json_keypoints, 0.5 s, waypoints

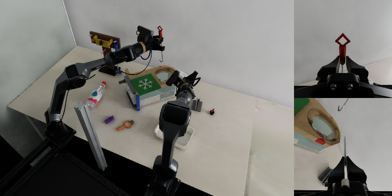R 482 -226 211, 88 22 -42, 48 -39 79, 4. L 529 -46 392, 94 -31 -13, -31 -95 4, 17. Camera -352 -370 993, 60 27 -75, 41 -91 0
{"right": {"points": [376.4, -252.9, 261.5, 476.2, -221.4, 201.5, 487.6, -230.7, 220.4]}, "left": {"points": [416.1, -8.5, 407.4, 523.6, -63.1, 393.1, 534.8, -28.2, 391.6]}}

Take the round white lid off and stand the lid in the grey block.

{"right": {"points": [391.6, -266.2, 262.7, 480.7, -258.0, 182.2, 488.6, -273.7, 191.7]}, "left": {"points": [416.1, -9.4, 407.4, 525.9, -56.8, 393.0, 532.2, -37.8, 392.3]}}
